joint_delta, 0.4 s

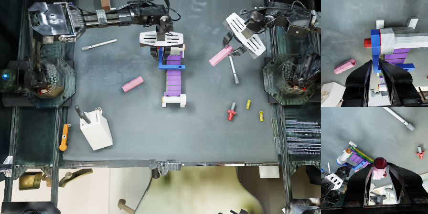R joints -22 -26 37 11 64 113, 63 -197 177, -6 29 -95, -75 -65 -15, 24. L joints 17 26 -6 -14 74 -68, 77 32 72, -25 1 -97, -3 -100 0, 11. Camera -291 28 1039, 18 1 -98, -1 -100 -1

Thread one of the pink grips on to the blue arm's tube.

R539502554486375713476 L500500500500500500489
